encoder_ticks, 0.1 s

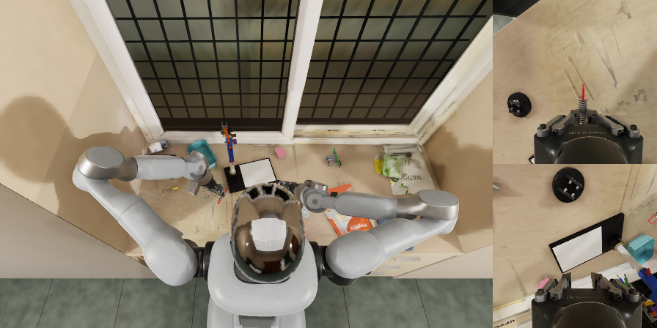R joints 12 26 -81 134 -61 -8 -45, 412 -102 185, 60 37 -71, -7 91 41, 31. L joints -49 -43 121 -112 48 -31 11, 379 163 111, 0 -30 -95, 42 87 -27, 13. Camera -151 26 1309, 50 2 -86, 0 -100 -2
2188,2347,1129,3578,1356,1955,1536,31,1485,1564,3429,776,2594,1693,2175,13

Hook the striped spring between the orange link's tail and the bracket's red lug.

2201,2320,1162,3574,1481,1989,1582,32,1487,1535,3428,800,2465,1696,2174,0
